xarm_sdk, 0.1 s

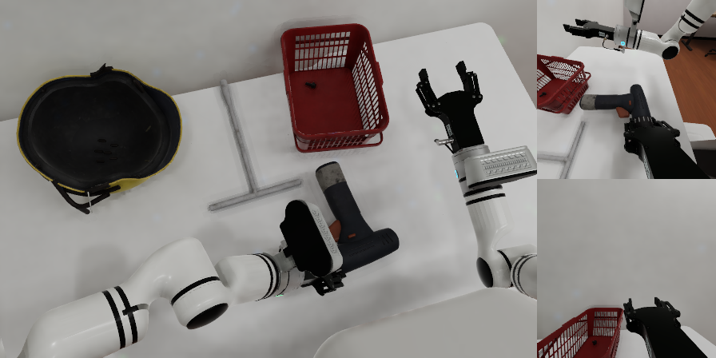R 472 -328 194, 99 -4 14, -4 -100 0, 62. L 238 -69 78, 8 -60 -80, -99 -14 0, 48. Camera 123 71 821, 36 -10 -93, -27 -96 0
right.set_servo_cartesian([472.3, -328.2, 193.9, 0.4, -82.0, 177.1])
right.set_gripper_position(850)
left.set_servo_cartesian([238.3, -69.4, 78.1, 179.7, -37.2, -81.9])
left.set_gripper_position(655)

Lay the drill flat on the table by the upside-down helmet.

left.set_servo_cartesian([239.2, -71.9, 81.2, 179.9, -37.8, -82.3])
left.set_gripper_position(70)
